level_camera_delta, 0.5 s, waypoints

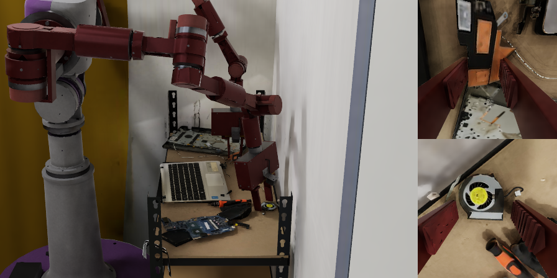R 159 847 1617, 17 98 -5, -56 5 -83, 57. L 89 843 1961, 0 100 0, -100 0 0, 32. Camera 866, 0 37 93, 100 0 0

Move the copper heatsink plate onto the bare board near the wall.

R419458462500465512499 L520487409480443490496
